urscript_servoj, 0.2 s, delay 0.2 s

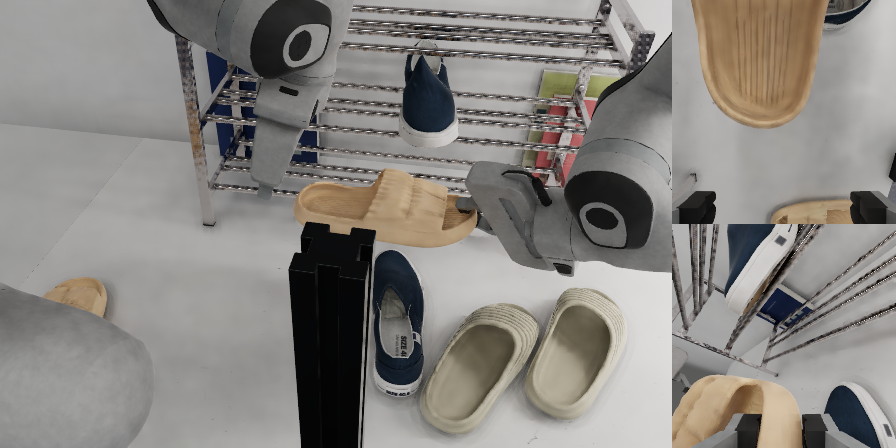R joints 24 4 -9 -152 125 125 -50, 436 -78 194, 46 82 -34, 24 -48 -84, 22. L joints -11 -10 -9 -142 11 120 106, 399 191 257, -12 25 -96, -99 -7 11, 77. Camera -225 4 704, 76 12 -64, 16 -99 0
servoj([0.4245, 0.0733, -0.1513, -2.6457, 2.1843, 2.1884, -0.8696]) # right
rq_move(182) # right
servoj([-0.1868, -0.1683, -0.1567, -2.4749, 0.1991, 2.0946, 1.8474]) # left
rq_move(5) # left

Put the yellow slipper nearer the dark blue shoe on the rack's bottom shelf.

servoj([0.4320, 0.0706, -0.1641, -2.6514, 2.1861, 2.1755, -0.8753]) # right
rq_move(255) # right
servoj([-0.1854, -0.1565, -0.1562, -2.4669, 0.1997, 2.0935, 1.8451]) # left
rq_move(0) # left
